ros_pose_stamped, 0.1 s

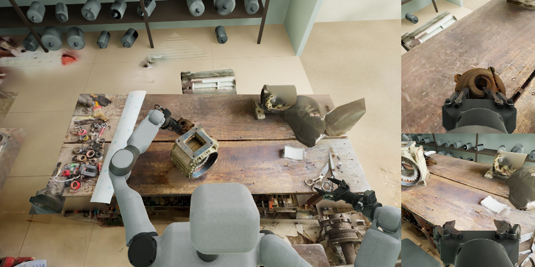R 297 -567 196, 69 40 -60, 50 -86 1, 89. L 766 136 68, 44 -42 -80, -73 -68 -4, 33. Camera -96 3 1285, 55 1 -84, -3 -100 -3
right_pose: {position: {x: 0.2974, y: -0.5674, z: 0.1961}, orientation: {x: -0.864, y: -0.235, z: -0.432, w: 0.111}}
right_gripper: {position: 0.0894}
left_pose: {position: {x: 0.7656, y: 0.1357, z: 0.0680}, orientation: {x: 0.867, y: -0.384, z: 0.299, w: 0.107}}
left_gripper: {position: 0.0327}

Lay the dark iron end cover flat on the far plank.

left_pose: {position: {x: 0.7762, y: 0.0981, z: 0.0413}, orientation: {x: 0.873, y: -0.366, z: 0.300, w: 0.120}}
left_gripper: {position: 0.0000}
